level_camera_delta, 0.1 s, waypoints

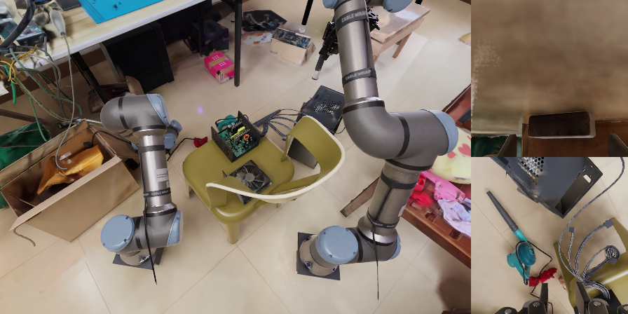R 338 569 807, -29 96 -4, 14 0 -99, 30. L -557 1192 717, -77 51 -39, 45 0 -89, 87. Camera 1225, 0 85 52, 100 -1 0

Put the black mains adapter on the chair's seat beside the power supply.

R500501500500499500499 L485506495501489499501
